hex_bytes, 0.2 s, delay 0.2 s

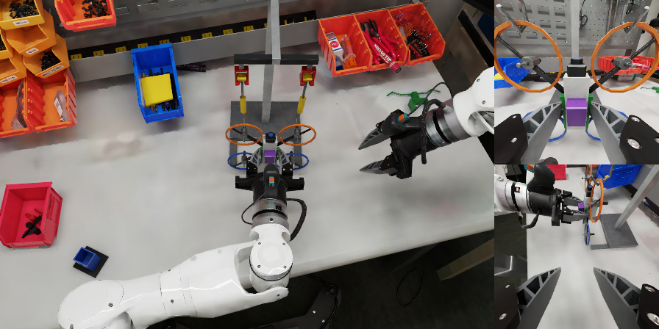R 254 747 416, -61 79 6, 8 -1 100, 50. L 51 800 459, 4 23 97, 100 0 -4, 39. Camera 916, 0 88 47, 100 0 0

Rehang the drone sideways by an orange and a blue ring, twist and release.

8008008008008008005C58587FC7A67DF8007ECFFF
